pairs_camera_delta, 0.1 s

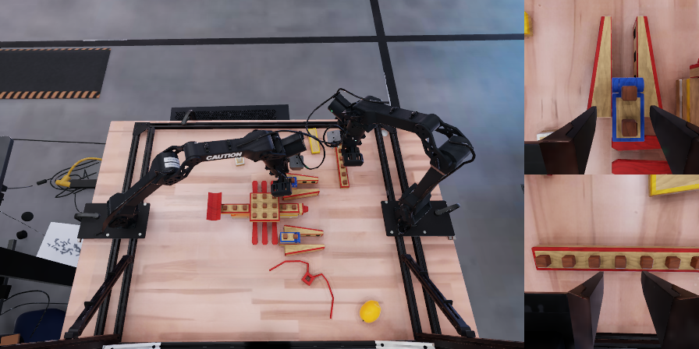R 292 -80 1086, 0 43 91, -2 -90 43, 32. L 81 11 1035, 34 39 85, 1 91 -42, 49. Camera 1024, 0 -42 -91

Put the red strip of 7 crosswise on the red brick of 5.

R: position x=+0 y=+0 z=+0 rotation rx=+0.0 ry=+0.1 rz=+0.1 grip=-1 | L: position x=-19 y=-36 z=-30 rotation rx=+0.1 ry=-0.3 rz=-0.7 grip=+1
